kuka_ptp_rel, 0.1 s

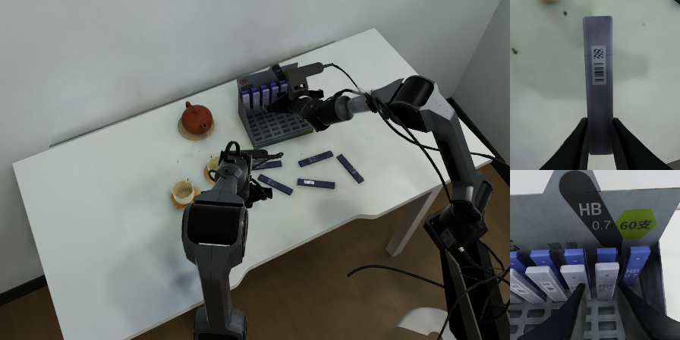R joints 39 126 -77 78 -31 -58, 525 -130 85, 82 -9 -56, -12 -99 -1, 26. L joints -22 100 -56 2 45 -14, 275 141 71, 10 -3 -99, -39 -92 -2, 17. Camera -250 365 1123, 48 -25 -84, -46 -89 0

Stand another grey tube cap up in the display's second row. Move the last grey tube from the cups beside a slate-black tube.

R: PTP_REL {A1 0.61, A2 -1.31, A3 1.57, A4 0.21, A5 -0.45, A6 0.26}
R: GRIP(24.9)
L: PTP_REL {A1 -2.07, A2 0.23, A3 0.67, A4 -0.31, A5 -0.99, A6 1.06}
L: GRIP(1.9)
